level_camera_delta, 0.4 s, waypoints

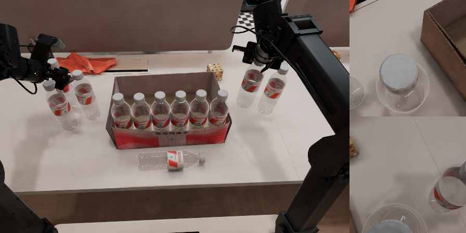R 266 433 586, 23 72 65, 94 0 -33, 32. L -331 471 543, 28 71 64, 91 0 -40, 54. Camera 714, 1 77 64, 100 -1 0

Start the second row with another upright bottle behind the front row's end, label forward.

R476437485500464501468 L500500497499500500501
